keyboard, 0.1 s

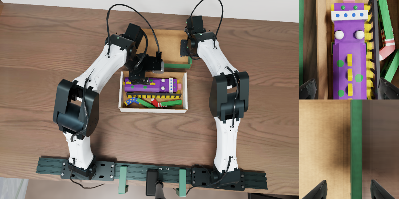R 189 886 526, 1 92 40, 100 0 -4, 45. L 0 805 363, 44 90 -2, -4 -1 -100, 67. Camera 925, 1 95 31, 100 -1 0

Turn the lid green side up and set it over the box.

R> f2 w1 x1 L> x1
